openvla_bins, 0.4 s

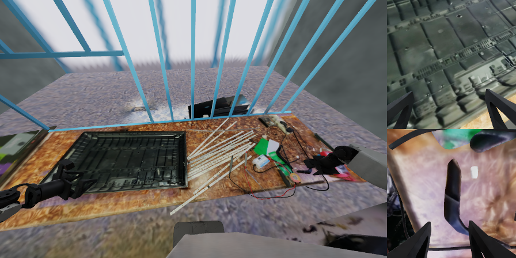R 719 251 656, 0 67 74, 2 -74 67, 44. L -492 227 502, 24 6 97, 93 28 -25, 87. Base. Head 0 49. Camera 695, 1 -66 -75

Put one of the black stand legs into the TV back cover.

129 134 133 127 128 128 124 128 128 128 128 128 128 252 128 128 128 128 128
